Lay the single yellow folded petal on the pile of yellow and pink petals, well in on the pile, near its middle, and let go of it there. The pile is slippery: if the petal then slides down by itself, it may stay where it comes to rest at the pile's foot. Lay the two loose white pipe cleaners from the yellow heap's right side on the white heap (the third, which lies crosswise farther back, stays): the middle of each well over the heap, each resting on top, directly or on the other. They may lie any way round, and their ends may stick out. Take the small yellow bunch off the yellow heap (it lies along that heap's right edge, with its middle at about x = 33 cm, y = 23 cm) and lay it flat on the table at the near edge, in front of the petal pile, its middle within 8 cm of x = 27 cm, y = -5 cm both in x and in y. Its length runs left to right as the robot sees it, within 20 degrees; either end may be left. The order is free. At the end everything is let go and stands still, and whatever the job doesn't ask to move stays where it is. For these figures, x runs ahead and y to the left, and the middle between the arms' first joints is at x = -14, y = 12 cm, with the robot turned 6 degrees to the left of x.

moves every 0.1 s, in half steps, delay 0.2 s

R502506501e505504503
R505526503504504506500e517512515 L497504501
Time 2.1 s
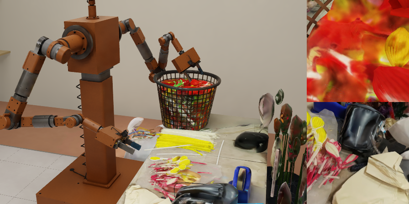C521 R481688594587537467477471407088e339670628 L566659771553582479424535445088e511664826

R514546511509508513500e537524529 L497504501
R525558521515508516500e556534540
R535570534517508519500e573538551
R544576552519508525500e589540559
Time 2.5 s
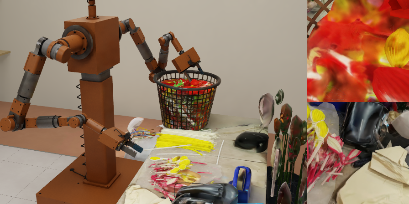C521 R484693595584543466476474407088e345674631 L566659771553582479424535445088e511664826

R552572572521508526500e605538564
R560562589523506526500e614530568
R562550605525502527500e621522571
R564532620525498527500e625510573
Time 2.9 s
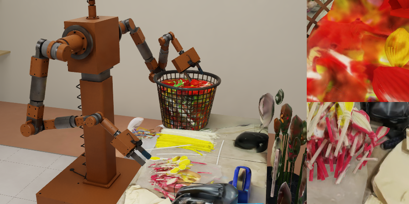C521 R494711609570565470475483405088e367681644 L566659771553582479424535445088e511664826

R560514629523496526500e624500571
R554496632521494526500e616490567
R547482629517492524500e609482564
R539470618514492522500e597476558
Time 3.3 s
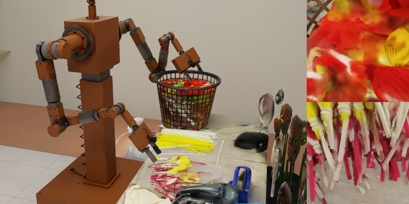C521 R505716632557580482479493402088e389683656 L566659771553582479424535445088e511664826

R528466604511492519500e582472551
R518466586508492515500e563474544
R509472564506494512500e544478532
R505482540504498506500e526486519
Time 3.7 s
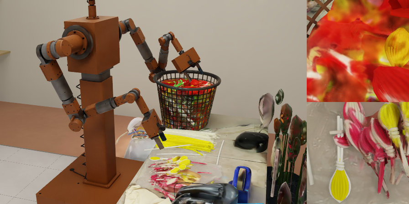C521 R512710654544589492485499401088e408679667 L566659771553582479424535445088e511664826

R500496518e509494509
R497502505
R496504503
R496504503
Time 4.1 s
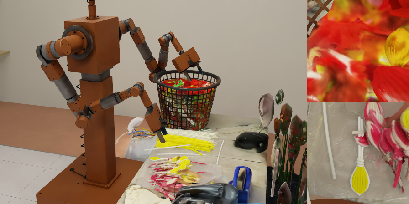C521 R513707661541591495487500401088e414676670 L566659771553582479424535445088e511664826

R496504505
R496504505
R497502501
hold
R498502504
R498504504
R497504501
R497502501
hold
R498502504
R496514503502500505481
R496528500502500510481
R496530498501500512490
R496528500503500512500
R497528501504500511500
R498528499502500510500e515502483
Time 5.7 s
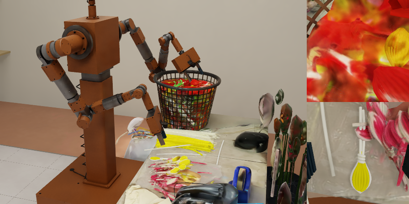C521 R513712661534594495487500401069e415676670 L566659771553582479424535445088e511664826

R498518499501500507500e510504485
R497518496499500506482
R496526498500500509482
R496530500501500512490
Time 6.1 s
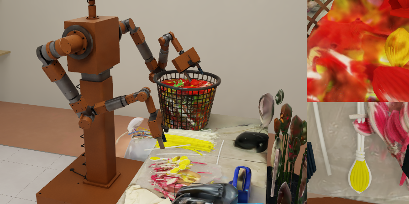C521 R512717661528596497487500401061e419676667 L566659771553582479424535445088e511664826

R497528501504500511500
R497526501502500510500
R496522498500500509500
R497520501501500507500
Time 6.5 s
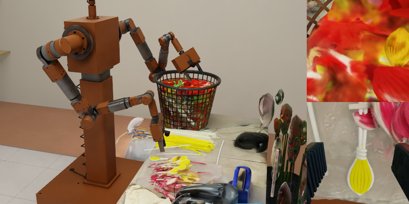C521 R512722661522598497488500401052e421675666 L566659771553582479424535445088e511664826

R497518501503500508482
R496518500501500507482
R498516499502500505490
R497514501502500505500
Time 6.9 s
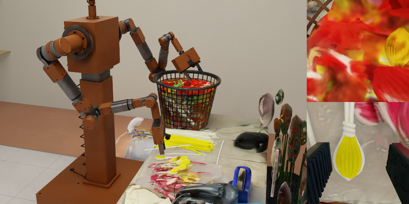C521 R511726661516599498488500401038e423675665 L566659771553582479424535445088e511664826

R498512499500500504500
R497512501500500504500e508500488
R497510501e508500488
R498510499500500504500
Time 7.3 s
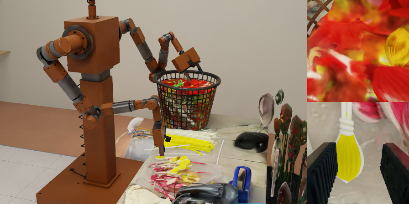C521 R511729660512599499487500401034e425674664 L566659771553582479424535445088e511664826

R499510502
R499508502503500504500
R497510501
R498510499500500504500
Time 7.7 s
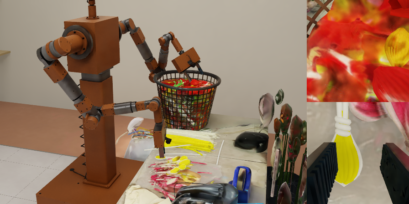C521 R511731660510599499487500401034e426674663 L566659771553582479424535445088e511664826

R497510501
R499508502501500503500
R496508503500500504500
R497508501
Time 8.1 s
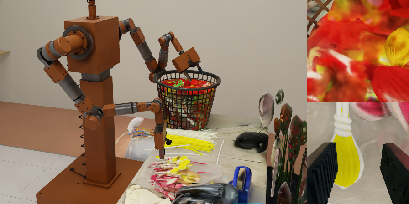C521 R511733660507600499488500401034e428674662 L566659771553582479424535445088e511664826

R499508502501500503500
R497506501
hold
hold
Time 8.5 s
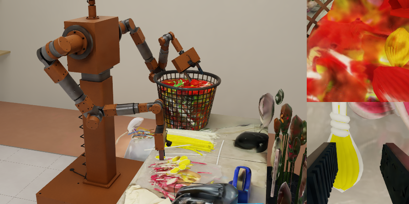C521 R511734660506600499488500401034e429673662 L566659771553582479424535445088e511664826

hold
R510502507
R522500510502502501500
R526498510
R528498511500502500500
R519500507
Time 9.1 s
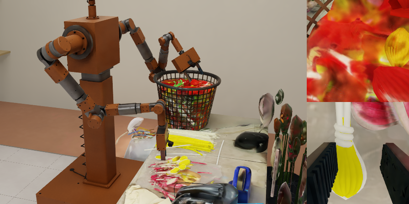C521 R513735661505600500487500401034e431672662 L566659771553582479424535445088e511664826

R512508503
R506518501
R502516501
R500510500
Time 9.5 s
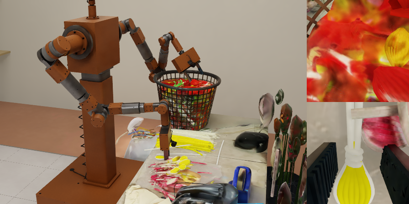C521 R517736662505600499486500401034e434671662 L566659771553582479424535445088e511664826

R500504500500500500466
R499500502500500500466
R499500502500500500476
R500500500500500500480
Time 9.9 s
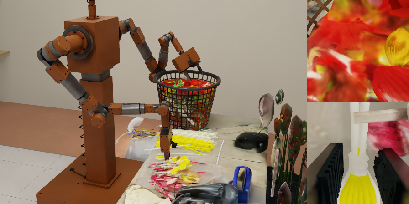C521 R518737662505600499486500401020e435671661 L566659771553582479424535445088e511664826

R500500500500500500480
R500500500500500500480
R500492509
R502484519
R504488515
R502484505
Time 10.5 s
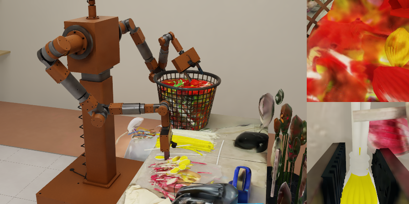C521 R517737663505600499485500401020e435670662 L566659771553582479424535445088e511664826

R500476500
R503470499e504502491
R503470499e503502488
R502472496
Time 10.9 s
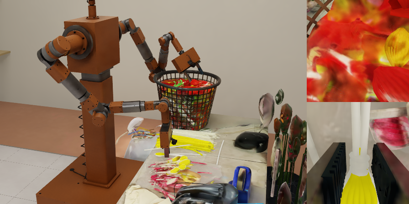C521 R517732665505600500485500401020e435670663 L566659771553582479424535445088e511664826

R501472498
R503472499499500497490
R503476499
R502478496500498496490
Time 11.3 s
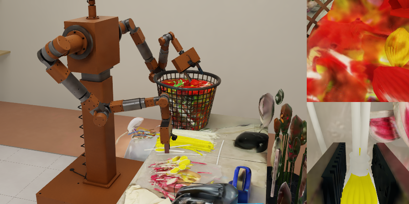C521 R518726664505600500485500401020e436669662 L566659771553582479424535445088e511664826

R504476491499498493490
R503476488500498491490
R503474488500498491490
R502476487499498493490
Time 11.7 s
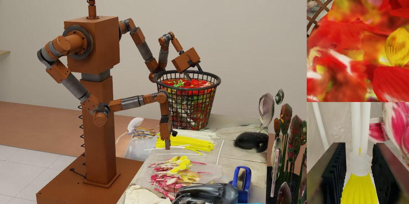C521 R519720663511599499486501401020e435670662 L566659771553582479424535445088e511664826

R503474488499496493490e496506485
R504474487499498493490e496506485
R503480488499498493490
R503490495
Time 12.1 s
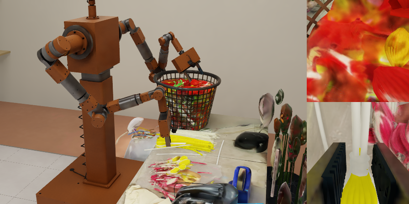C521 R519715660516599499488501401020e434671660 L566659771553582479424535445088e511664826

hold
hold
hold
R517498451499500497490e513500468
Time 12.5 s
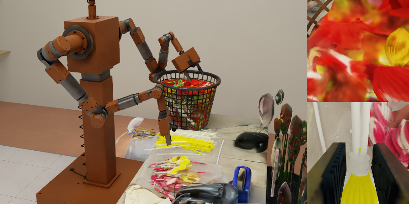C521 R520713659518598499489501401020e434672657 L566659771553582479424535445088e511664826

R551480338499496493490e538498398
R574450249496496485490e555488344
R560442283497500483490e541484369
R524468399497502492490e518490440
R503492479
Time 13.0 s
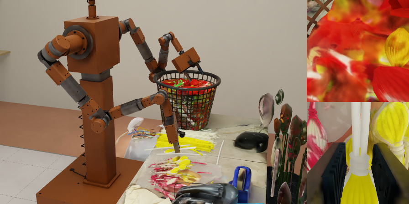C521 R530707626525597498492500400020e440671640 L566659771553582479424535445088e511664826

hold
hold
hold
R503534499e488508501
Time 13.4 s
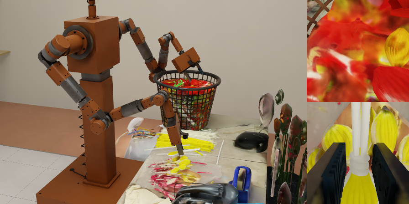C521 R532704618527596497492499400020e442670633 L566659771553582479424535445088e511664826

R503596499e469520505
R495612502e463522507
R489560504e480512504
R495512502
hold
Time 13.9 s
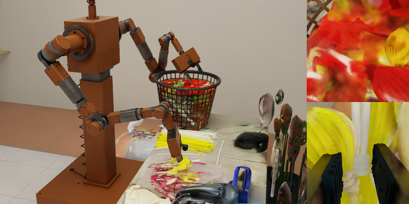C521 R532720618527596498492500400020e438672634 L566659771553582479424535445088e511664826

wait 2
R500500500500500500514
R500500500500500500512
R500500500500500500510
hold
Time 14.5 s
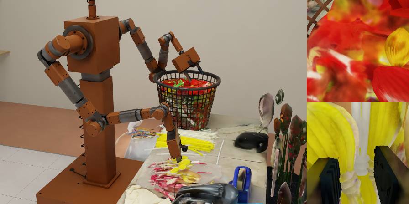C521 R532721618527596498492500400031e437673635 L566659771553582479424535445088e511664826

hold
hold
R500488500
R500476500
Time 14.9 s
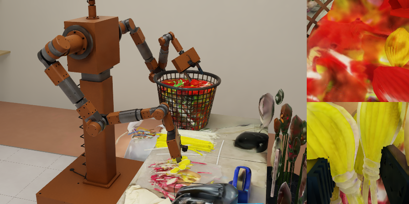C521 R532721618527596498492500400031e437673634 L566659771553582479424535445088e511664826

R503472499
R503472499
R500470500
R500470500
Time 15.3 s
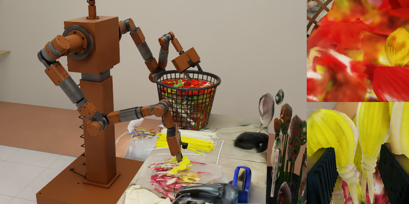C521 R531717618527596498492500400031e438672634 L566659771553582479424535445088e511664826

R503472499
R503472499
R502480501
R502492501
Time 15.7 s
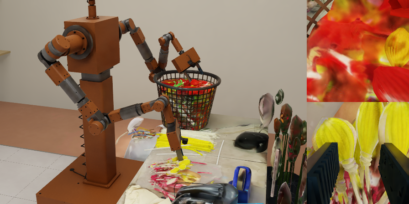C521 R531711618527596498492500400031e440671634 L566659771553582479424535445088e511664826

hold
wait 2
R508502566499498497500e495504538
R524494718497494488500e485504619
R527464837500490478500e472494678
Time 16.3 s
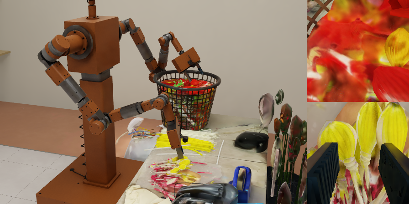C521 R532709620527596497492499400031e440670637 L566659771553582479424535445088e511664826

R512466719502490486500e482492611
R503466632503494488500e487490565
R502480565502500492500e490496535
R497492534
